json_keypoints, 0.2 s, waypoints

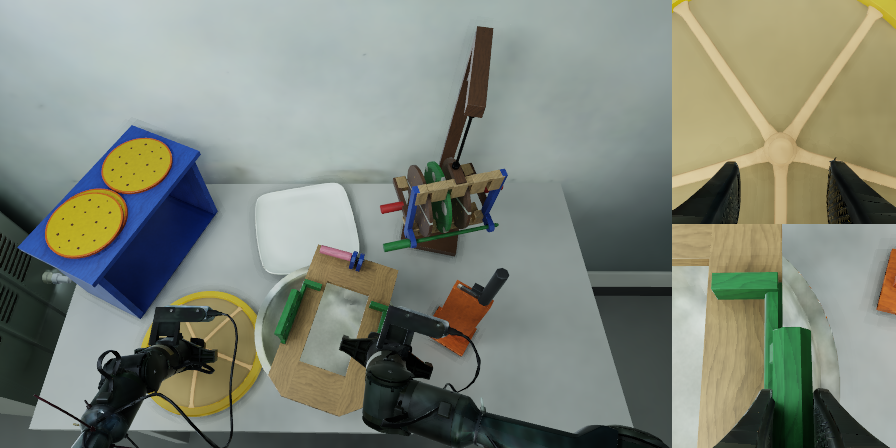R 218 -76 184, 55 -7 -83, -29 -95 -12, 15. L 236 286 88, 43 -2 -90, -4 -100 0, 35. Camera -2 -11 944, 51 2 -86, 0 -100 -2
{"right": {"points": [152.2, -67.9, 284.1, 223.2, -59.5, 186.1, 212.9, -92.7, 182.1]}, "left": {"points": [184.7, 288.4, 196.8, 234.8, 258.8, 88.3, 236.7, 314.0, 88.1]}}

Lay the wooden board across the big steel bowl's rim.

{"right": {"points": [157.9, -53.2, 270.9, 229.9, -53.7, 174.4, 223.4, -72.5, 171.7]}, "left": {"points": [184.8, 288.4, 196.9, 234.8, 258.6, 88.3, 236.8, 314.1, 88.2]}}
